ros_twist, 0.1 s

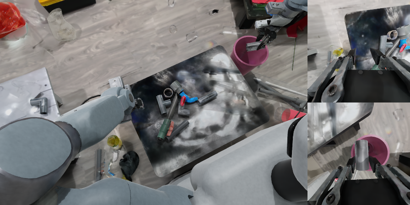R 433 -493 333, -4 14 -99, 90 -43 -10, 39. L 395 187 370, 18 -19 -96, -17 -97 16, 42. Camera 132 226 1215, 28 -13 -95, -44 -90 0

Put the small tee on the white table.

right_twist: {linear: {x: 0.015, y: -0.044, z: -0.038}, angular: {x: 0.06, y: 0.00, z: -0.24}}
right_gripper: {position: 0.028}
left_twist: {linear: {x: -0.073, y: -0.120, z: -0.013}, angular: {x: 0.00, y: 0.09, z: 0.04}}
left_gripper: {position: 0.041}
